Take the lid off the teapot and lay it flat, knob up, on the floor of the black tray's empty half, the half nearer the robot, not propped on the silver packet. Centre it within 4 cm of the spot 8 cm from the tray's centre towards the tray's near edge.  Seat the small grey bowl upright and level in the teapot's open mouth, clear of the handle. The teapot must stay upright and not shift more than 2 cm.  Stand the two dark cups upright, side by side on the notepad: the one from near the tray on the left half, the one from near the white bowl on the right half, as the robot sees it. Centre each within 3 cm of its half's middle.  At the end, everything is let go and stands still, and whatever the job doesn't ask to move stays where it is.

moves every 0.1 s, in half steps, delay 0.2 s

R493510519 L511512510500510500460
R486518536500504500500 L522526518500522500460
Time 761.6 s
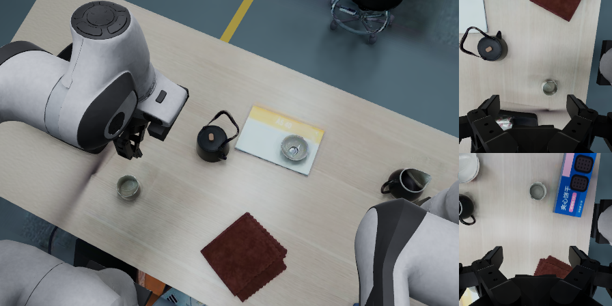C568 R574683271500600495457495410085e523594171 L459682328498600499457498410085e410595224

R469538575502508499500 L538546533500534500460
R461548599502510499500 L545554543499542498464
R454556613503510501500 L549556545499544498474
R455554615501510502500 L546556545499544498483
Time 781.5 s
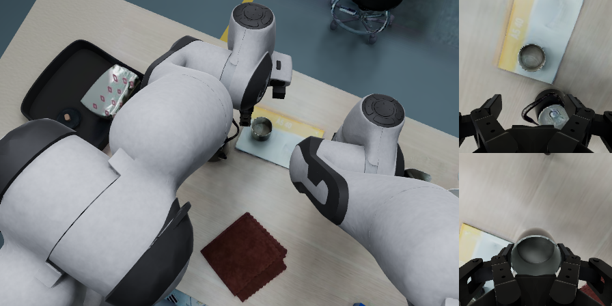C568 R558730328500600501500501400055e543596236 L502719363500600499491499400080e457597271

R453530600 L412472496
R459536591 L443482496
R478556560 L481494498
R489568532 L495500498
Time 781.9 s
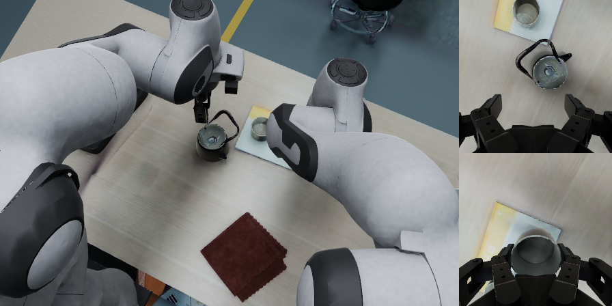C568 R547736348500600500500500400055e541605251 L483713362501600500491500400080e437590272

R502564508
R503550505
R502530504
R502524504
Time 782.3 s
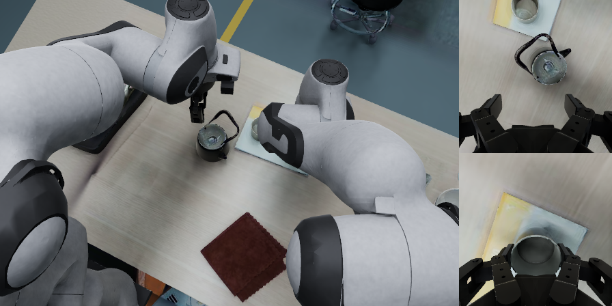C568 R546748351500600500500500400055e541613259 L482713362500600500491500400080e434590272

R502514504
R502508504
R502502504
hold
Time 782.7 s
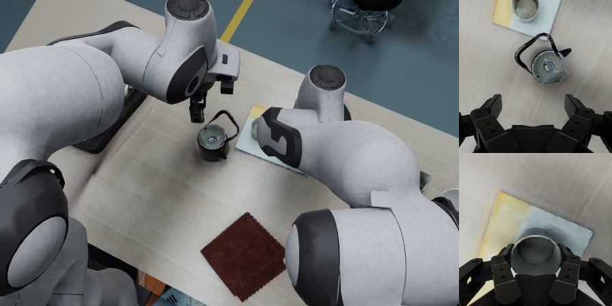C568 R546751352500600500500500400055e541615261 L482713362500600500491500400080e434590272

hold
R501502502500500500525
R500500500500500500525
R500486500500500500525
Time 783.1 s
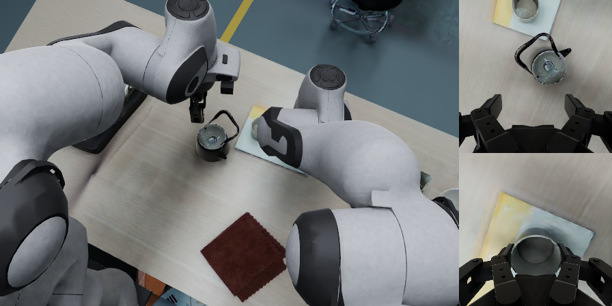C568 R546751352500600500500500400055e541615261 L482713362500600500491500400080e434590272

R500470500500500500519
R501434497498500501510
R501412493
R512400474
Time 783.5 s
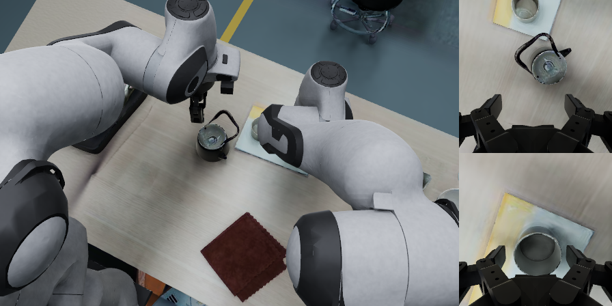C568 R546745353500600500500500400080e541611257 L482713362500600500491500400080e434590272

R520406459
R533426440
R538440435
R528466447
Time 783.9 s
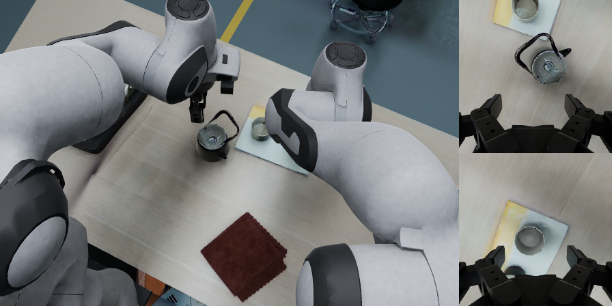C568 R550725346500600500499500400080e542602246 L482713362500600500491500400080e434590272

R518478463
R504494485
R501498493
hold
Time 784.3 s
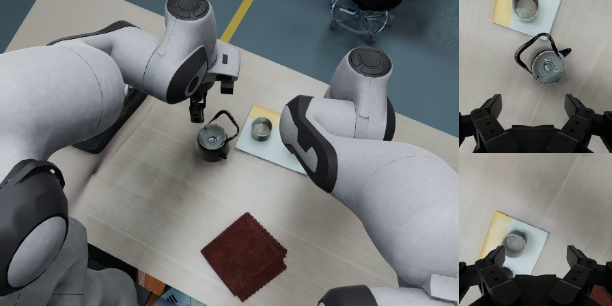C568 R555720338500600500499500400080e542597238 L482713362500600500491500400080e434590272

hold
hold
hold
hold
hold
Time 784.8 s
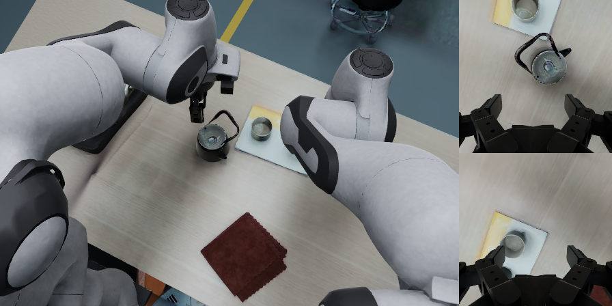C568 R555720338500600500500500400080e542597238 L482713362500600500491500400080e434590272

hold
hold
hold
hold
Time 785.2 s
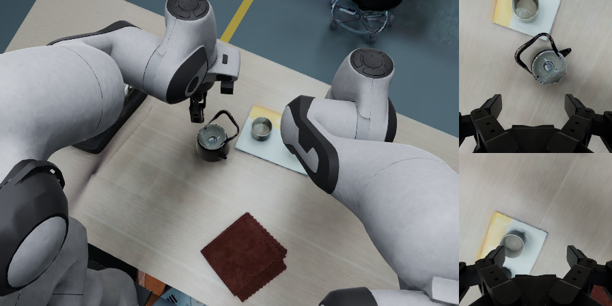C568 R554720338500600500500500400080e542597237 L482713362500600500491500400080e434590272

hold
hold
hold
hold
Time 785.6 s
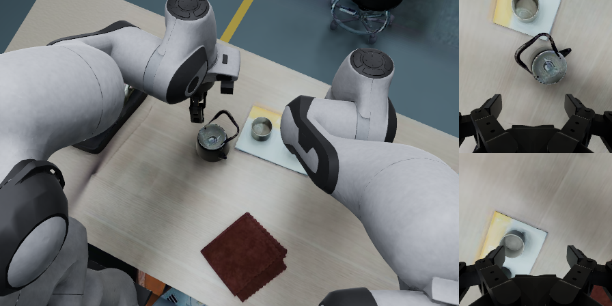C568 R554720338500600500500500400080e542597237 L482713362500600500491500400080e434590272

done
